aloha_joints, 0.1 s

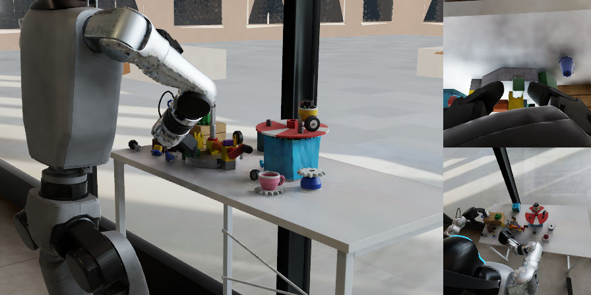R joints -58 -15 110 18 -65 48 -9, 306 47 37, 64 -7 -77, 12 99 1, 30, tips -26 60 125, -25 96 118, -53 38 50. L joints -31 72 -24 -4 -11 3 -13, 327 167 209, -6 -60 -80, 85 -45 27, 37, tips 23 60 122, 25 102 125, 50 39 48. Camera -589 -1060 372, 65 72 -22, 74 -67 1
[-0.534, 1.262, -0.415, -0.075, -0.184, 0.061, -0.232, 0.38, 0.023, 0.060, 0.122, 0.025, 0.102, 0.125, 0.050, 0.039, 0.048, -1.011, -0.254, 1.919, 0.317, -1.141, 0.831, -0.154, 0.31, -0.026, 0.060, 0.125, -0.025, 0.096, 0.118, -0.053, 0.038, 0.050]

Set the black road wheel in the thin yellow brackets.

[-0.534, 1.262, -0.415, -0.075, -0.184, 0.061, -0.232, 0.45, 0.022, 0.060, 0.122, 0.025, 0.101, 0.125, 0.050, 0.039, 0.048, -1.020, -0.267, 1.928, 0.274, -1.158, 0.848, -0.123, 0.38, -0.026, 0.060, 0.125, -0.025, 0.096, 0.118, -0.053, 0.038, 0.050]
